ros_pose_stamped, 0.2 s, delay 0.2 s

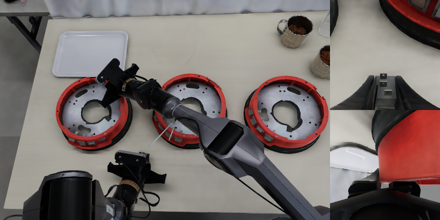R 417 260 67, 45 68 -58, -84 55 0, 13. L 186 130 29, 75 -11 -65, -15 -99 -1, 19. Camera 0 1 853, 38 8 -92, 6 -100 -7
right_pose: {position: {x: 0.4172, y: 0.2604, z: 0.0665}, orientation: {x: -0.422, y: 0.781, z: 0.220, w: 0.405}}
right_gripper: {position: 0.0127}
left_pose: {position: {x: 0.1863, y: 0.1305, z: 0.0288}, orientation: {x: 0.906, y: -0.072, z: 0.417, w: 0.029}}
left_gripper: {position: 0.0190}

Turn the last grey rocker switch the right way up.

right_pose: {position: {x: 0.4118, y: 0.2563, z: 0.0490}, orientation: {x: -0.433, y: 0.787, z: 0.212, w: 0.384}}
right_gripper: {position: 0.0000}
left_pose: {position: {x: 0.1837, y: 0.1186, z: 0.0510}, orientation: {x: 0.910, y: -0.036, z: 0.408, w: 0.066}}
left_gripper: {position: 0.0128}
